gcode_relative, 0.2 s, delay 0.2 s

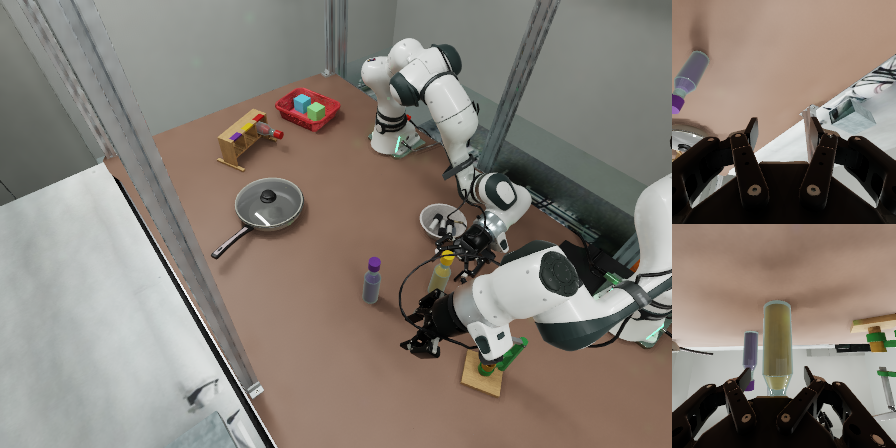R 367 112 114, 94 1 -33, -1 100 1, 87. L 676 244 319, 30 -41 -86, 81 59 1, 59. Camera 1019 443 1100, -39 -52 -76, -80 61 0

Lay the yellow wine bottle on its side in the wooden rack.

T1 G91 G1 X0.0 Y0.3 Z0.6 A0.3 B-0.2 C0.0 S15.2
T2 G91 G1 X0.0 Y0.0 Z0.0 A0.0 B0.0 C0.0 S57.6
